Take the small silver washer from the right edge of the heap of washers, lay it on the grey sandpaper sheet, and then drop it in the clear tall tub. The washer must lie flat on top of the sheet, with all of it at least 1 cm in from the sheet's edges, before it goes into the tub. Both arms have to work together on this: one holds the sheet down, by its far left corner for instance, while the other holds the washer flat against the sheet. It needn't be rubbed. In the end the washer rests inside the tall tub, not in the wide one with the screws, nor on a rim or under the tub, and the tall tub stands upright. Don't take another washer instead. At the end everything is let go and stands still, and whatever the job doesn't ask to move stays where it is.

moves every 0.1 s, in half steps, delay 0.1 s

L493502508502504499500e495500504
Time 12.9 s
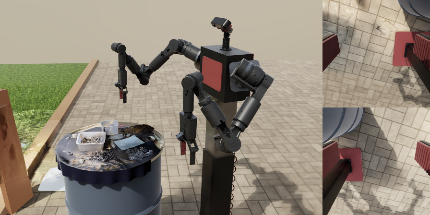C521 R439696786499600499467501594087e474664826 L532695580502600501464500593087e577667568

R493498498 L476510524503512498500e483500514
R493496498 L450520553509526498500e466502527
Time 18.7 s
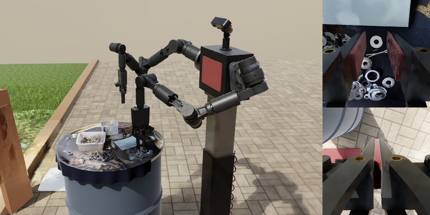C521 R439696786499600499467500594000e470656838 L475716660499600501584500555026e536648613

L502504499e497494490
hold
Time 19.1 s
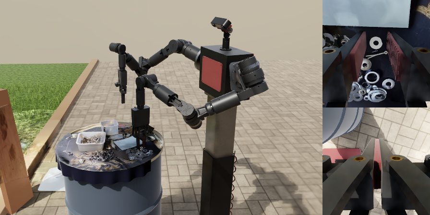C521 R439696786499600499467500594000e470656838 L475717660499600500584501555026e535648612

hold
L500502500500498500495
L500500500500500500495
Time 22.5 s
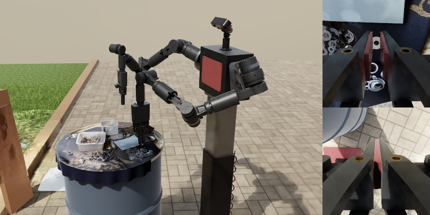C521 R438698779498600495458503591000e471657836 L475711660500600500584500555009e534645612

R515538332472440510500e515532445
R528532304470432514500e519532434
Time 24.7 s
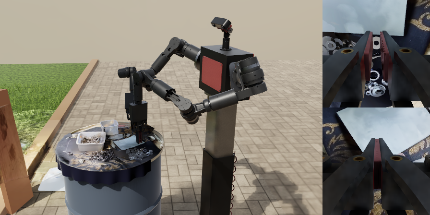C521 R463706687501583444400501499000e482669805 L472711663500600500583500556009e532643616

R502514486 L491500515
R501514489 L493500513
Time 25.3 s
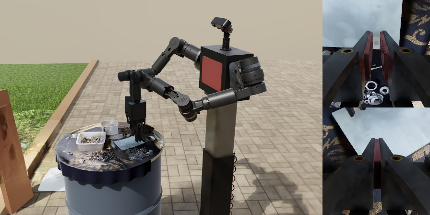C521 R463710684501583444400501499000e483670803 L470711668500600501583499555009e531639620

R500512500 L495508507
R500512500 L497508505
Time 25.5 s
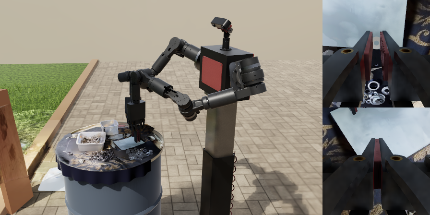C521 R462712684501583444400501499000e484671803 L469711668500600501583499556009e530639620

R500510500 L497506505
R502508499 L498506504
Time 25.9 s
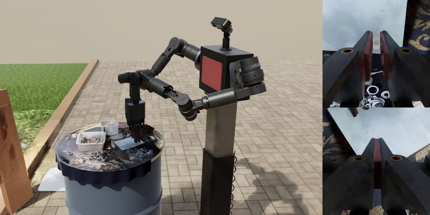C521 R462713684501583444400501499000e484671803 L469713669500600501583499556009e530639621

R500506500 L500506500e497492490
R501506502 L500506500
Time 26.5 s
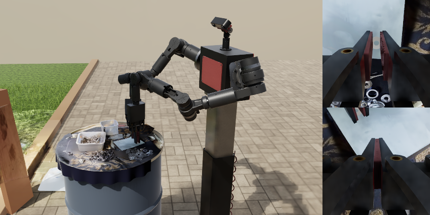C521 R462714683501582443400500499000e485671804 L469714670500600501583500555009e530638621

R500508503 L500504500
R500506503 L500504500
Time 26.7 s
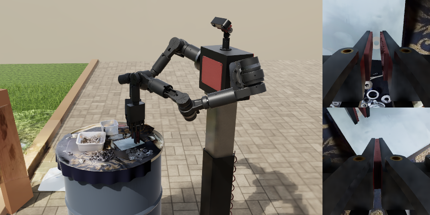C521 R462714683501582443400500499000e485672804 L469714670500600501583500555009e530638621

R500506503 L500504500
R501508504 L500506500
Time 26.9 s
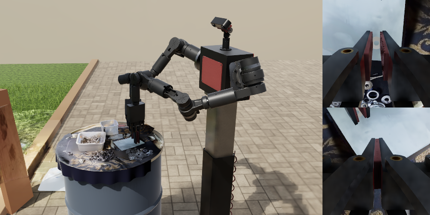C521 R462714683501582443400500499000e485672804 L469714670500600501583500555009e530638621

R501506504 L500506500e498494491
R500506503 L500506500e497492490
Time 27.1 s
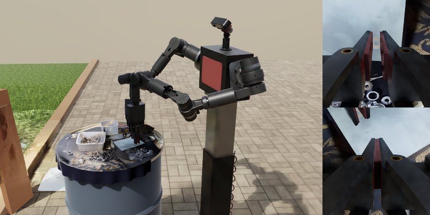C521 R462714683501582443400500499000e485672804 L469715670500600501583500555009e530638620

R501506504 L499504498
R501506504
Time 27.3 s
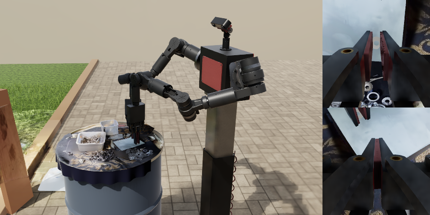C521 R462714683501582443400500499000e485672804 L469715670500600501584500555009e530637620

R501506504
R501508504
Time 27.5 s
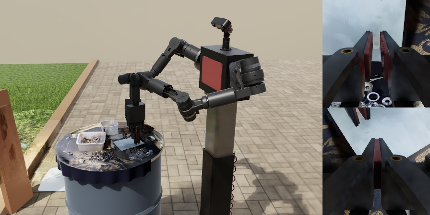C521 R462714682501582443400500499000e485672804 L468715670500600501584500555009e530637620

R501508504
R501506504
R501506504
R501506504
R501508504
R501506504
R501506504
R501506504
R501506504
R501508504
R502506503 L500504500
R501506504 L500504500
R501506504 L499504498
R501506504
R501506504
R501506504
R501506504
R501506504
R501508504
R501508504
R501506504
R501506504
R501506504
R501506504
R501506504
R501508504
R501506504
R501506504
R501508504
R501506504
R501506504
R501496504 L499494498
R501482504 L500486500
R501476504 L500480500
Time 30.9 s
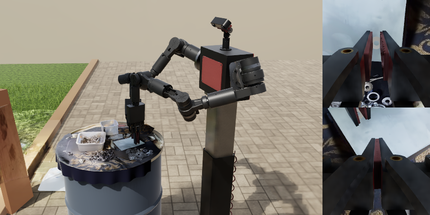C521 R463713683501582443400500499000e485671804 L468715670500600501583500555009e530637620

R500470500 L499478498
R498474501 L492478503502498503500
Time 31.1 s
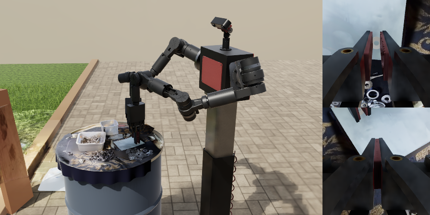C521 R463712684501583444400501499000e484671803 L469714670500600500583500555009e529636620

R498478504503500500500 L486478508505494506500
R501480507 L483476511505494506500
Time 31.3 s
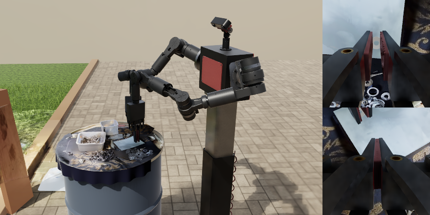C521 R463709684501583445400501499000e483670802 L468712670499600501583500556009e529635619

R501480504503500500500 L483476511505494506500
R501488504 L488484507504496505500
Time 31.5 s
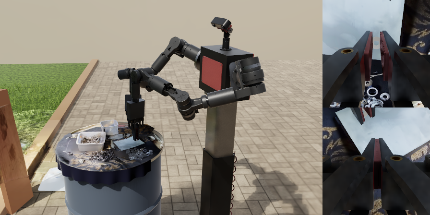C521 R463707685501584446400501499000e482669802 L467709671497600503581500558009e529635618

R501490507503500500500 L486488508504496505500
R501490514 L482488512505494506500
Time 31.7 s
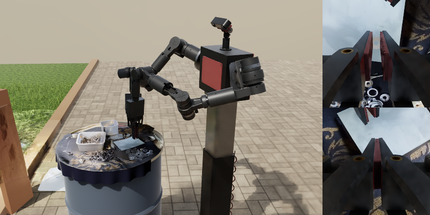C521 R463706685501584446400501499000e481668801 L466708672496600504580501559009e529635618

R501488517504500502500 L478486515506492508500
R501490517506500501500 L477484513507492509500
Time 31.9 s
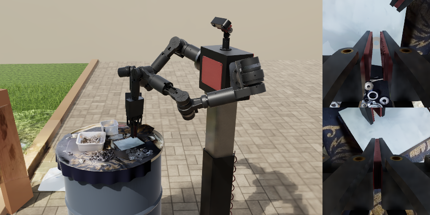C521 R463705687501585447400501499000e481667801 L464706674493600506579502562009e529635617

R501490517 L477484513507492509500
R500492513 L485490510505496506500
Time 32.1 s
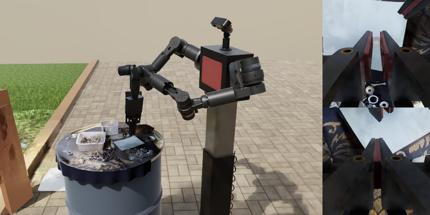C521 R463704688501586449400501499000e480667801 L461704675489599509577503564009e529635617

R501494514503500500500 L485490510504496505500
R504494517506500501500 L482488512505492506500
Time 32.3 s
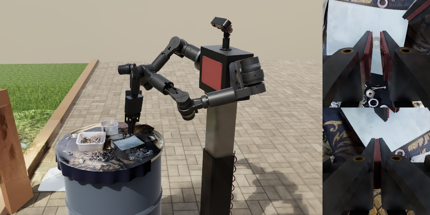C521 R463703690501586449400501499000e479666802 L459703676487599510576503565009e529635616

R502492519 L478486515506492508500
R501490517504500499500 L478486515507494509500
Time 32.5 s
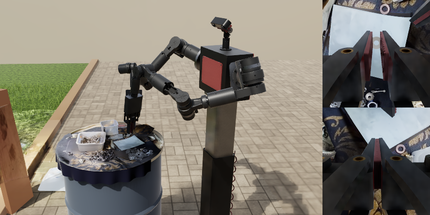C521 R464703692501587451400501499000e479666802 L457702678484598512573504568009e529635616

R502492519 L477486513507492509500
R502494512503500500500 L485490510505494506500
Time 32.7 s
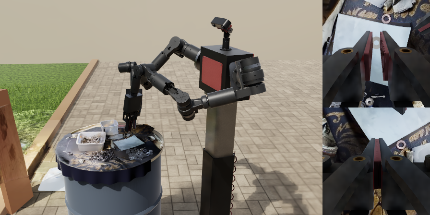C521 R464702693501588452400501499000e478665802 L455700679481597514571504570009e529635615

R500494513 L485490510504494505500
R501492517504500502500 L480488513505494506500
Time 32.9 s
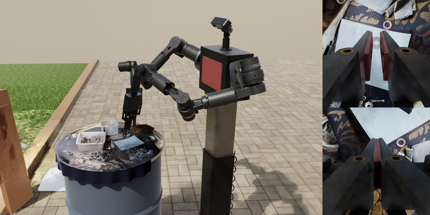C521 R464701695501588453400501499000e477665802 L454699680478596515570504572009e529635615

R502492519506500501500e485484507 L478486515506494508500
R502492519e483484508 L478486515506492508500
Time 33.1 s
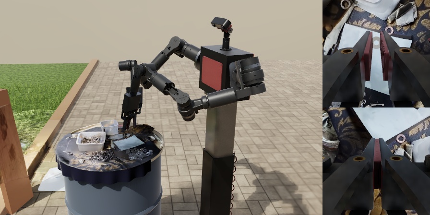C521 R464701697501589455400501499000e476664803 L451697682475595517567505574009e529636615

R501492520504500499500 L478484515506492508500
R501494514 L485490510503494508500
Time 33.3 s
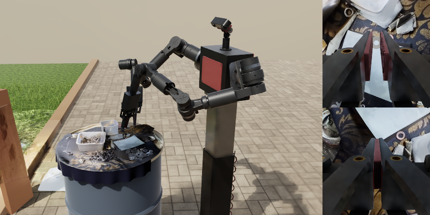C521 R465700699501590456400501499000e475663804 L449696683472594518565505576009e529636615

R503494513503500500500 L485490510503494508500
R501492517504500502500 L482488512506494508500
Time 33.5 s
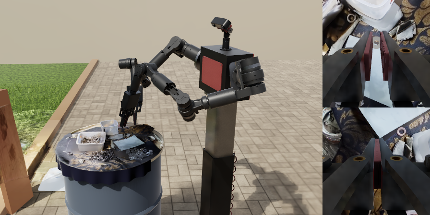C521 R465700700502590457400501499000e475662804 L447695684469593519563505577009e530636615

R502492519 L478486515506494508500
R502492519504500499500 L478486515506492508500
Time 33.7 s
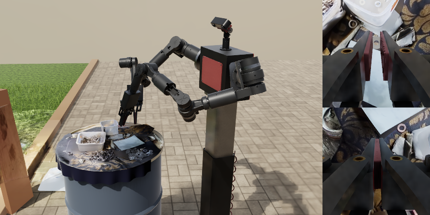C521 R465699702501591458400501499000e474662804 L445694686467592520561505579009e530637614

R502492519506500501500 L477486516506492508500
R500494513 L485490510505496506500
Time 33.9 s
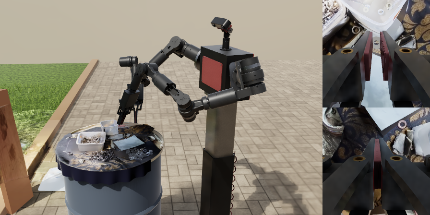C521 R465698704501591460400501499000e473661805 L443692687463591521558505581009e530637614

R500494510503500500500 L485492510505494506500
R502494512e488486504 L480494513506492508500
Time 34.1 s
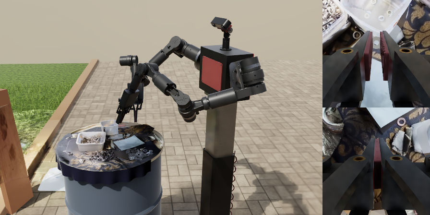C521 R465697705501592461400500499000e473660805 L441691688461589522557505582009e530637614

R501494514504500499500e487484506 L475494517506492508500
R500494516 L477492516506494508500
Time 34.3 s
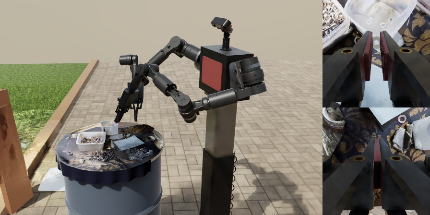C521 R466697706501592462400501499000e472659805 L439690689457588523554504584009e530638615

R500494513506500501500 L477492516506494508500
R502496509 L483496511504494505500
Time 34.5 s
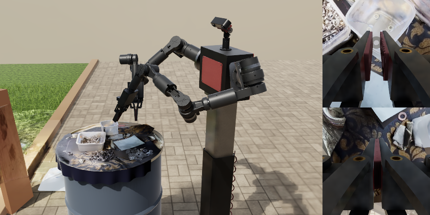C521 R466696708501593463400501499000e471658805 L436689691454586524551503586009e530638615

R502496506 L483504511504494505500
R501498507 L480510513506494508500
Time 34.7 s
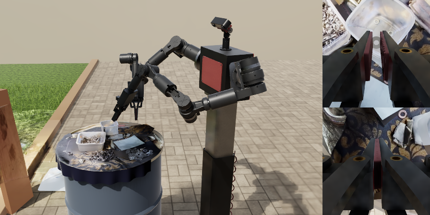C521 R466696708501593464400501499000e471658805 L435689692452584525550503587009e531639616

R501498507503500500500 L480514513506492508500
R502496509 L479516512506492508500e506510498
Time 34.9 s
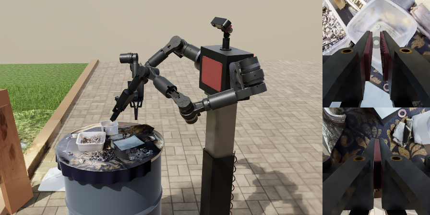C521 R466695709501594465400501499000e470657805 L432690693449583525547502588009e531640616

R501496507e489488506 L478514515505494509500e503508498
R499498506e491488507 L486510508502496506500
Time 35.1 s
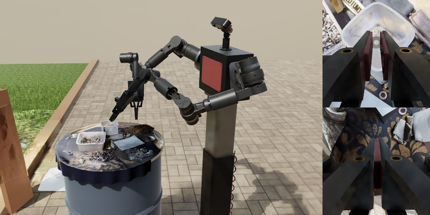C521 R466695710501594466400501499000e470657805 L430691696446580526545501589009e532642616

R498500504 L489512506502496503500
L489516506502496503500
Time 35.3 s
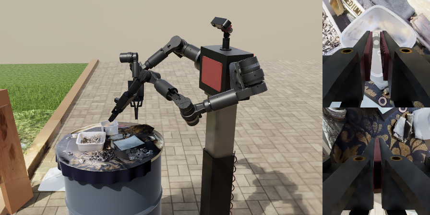C521 R466695711501594466400501499000e469656806 L429692696444579526543501590009e532642616

L491518505502496503500
L492516506502498503500
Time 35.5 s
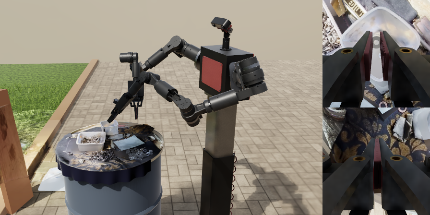C521 R466695711501594466400501499000e469656806 L428693696443578526541500591009e533643617

L492514506502498503500
L494514505
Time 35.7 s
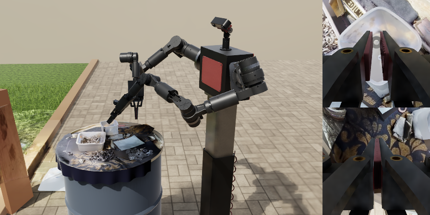C521 R466695711501594466400501499000e469656806 L427695697442577526541500591009e533644617

L495512504501498502500
Re491488502 L497510502
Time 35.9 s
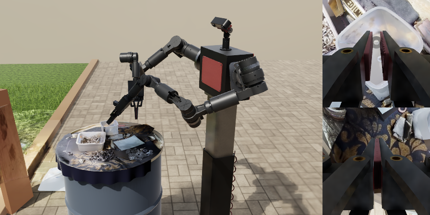C521 R466695711501594466400501499000e469656806 L426696697441577526540499592009e534645617

Re491488502 L497510502e498494494
L497510502e495490494
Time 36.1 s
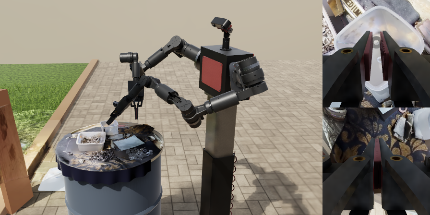C521 R466695711501594466400501499000e469655807 L426697698441576526540499592009e534645617

L498510504
L496508501
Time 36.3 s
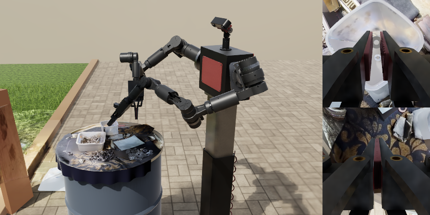C521 R466695711501594466400501499000e468655807 L426699699442577526540499592009e534645617

L497506500
L498506501
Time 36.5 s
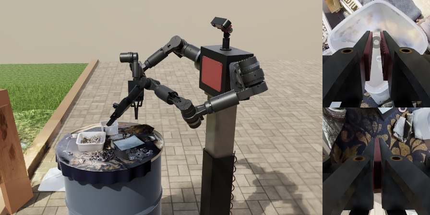C521 R466695711501594466400501499000e468655807 L426700698441577526539499592009e534645617

L498506501
L498506501
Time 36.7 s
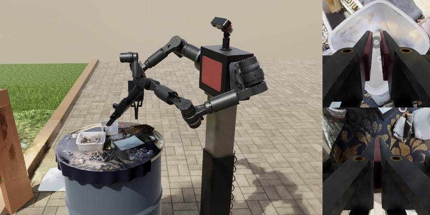C521 R466695711501594466400500499000e468655807 L425700698441577526539499592009e534645617

Re491488502 L498504501
Re491488502 L498504501
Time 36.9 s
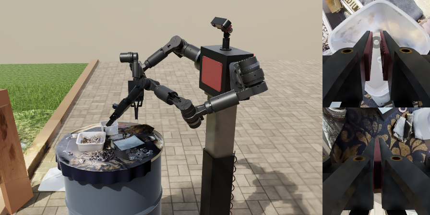C521 R466695711501594466400501499000e468655807 L425700698441577526539499592009e534645617

L498504501
L498504501e497492492
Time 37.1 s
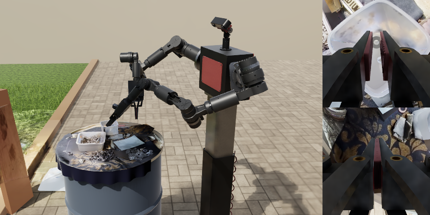C521 R466695711501594466400500499000e467654808 L425701698441577526539499592009e534645618

L498504501e497490492
L501506504
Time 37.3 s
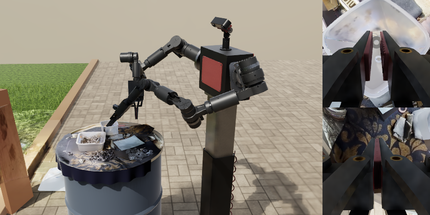C521 R466695711501594466400500499000e467654808 L425702699442577526540499592009e533644618

L497504500
L498504501
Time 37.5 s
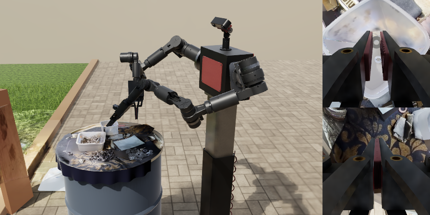C521 R466695711501594466400500499000e467654808 L425702699441577526540499592009e533644617

Re491488502 L498504501
Re491488502 L498506501
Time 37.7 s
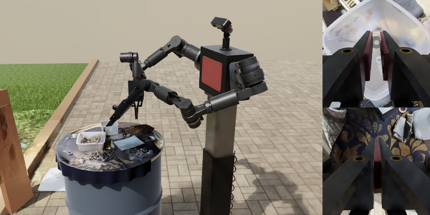C521 R466695711501594466400500499000e467653808 L425702699441577526539499592009e533644617

hold
hold
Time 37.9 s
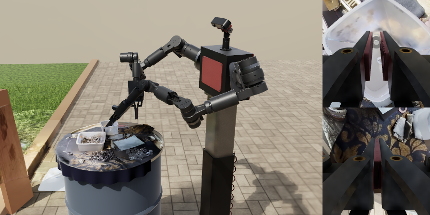C521 R466695711501594466400500499000e467653809 L424703698441577526539499592009e533644617

hold
hold
L500500500498500501516
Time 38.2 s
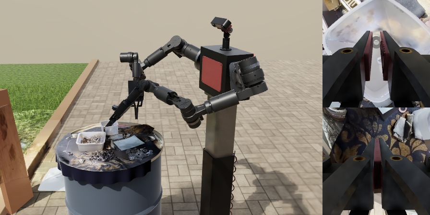C521 R466695711501594466400500499000e466653809 L424703698441577526539499592009e533644617

L499500498498500501516
L500500500500500500513
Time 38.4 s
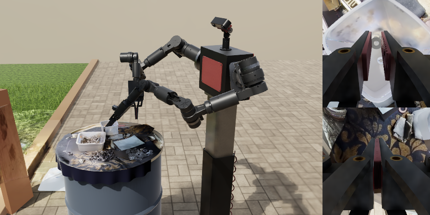C521 R466695711501594466400500499000e466653809 L424703698441577525539500592017e533644617

hold
hold
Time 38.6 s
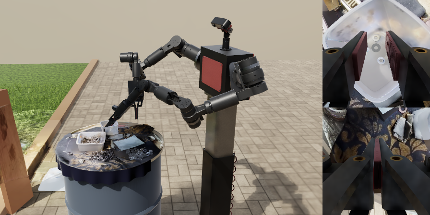C521 R466695711501594466400500499000e466653809 L424703698441577525539500592024e533644618

hold
hold
